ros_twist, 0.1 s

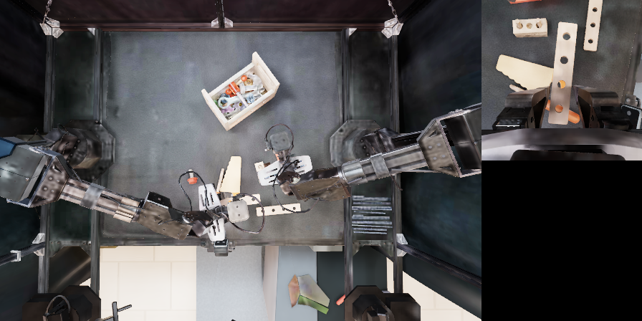R -42 -175 66, 31 11 -94, -29 96 1, 42. L -171 -21 87, 10 -41 -91, -97 -23 0, 30. Camera -65 -60 817, 4 0 -100, 0 -100 0

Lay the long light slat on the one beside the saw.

right_twist: {linear: {x: -0.005, y: -0.002, z: 0.006}, angular: {x: 0.00, y: 0.00, z: 0.00}}
right_gripper: {position: 0.043}
left_twist: {linear: {x: -0.052, y: -0.134, z: -0.001}, angular: {x: 0.03, y: -0.03, z: -0.04}}
left_gripper: {position: 0.014}
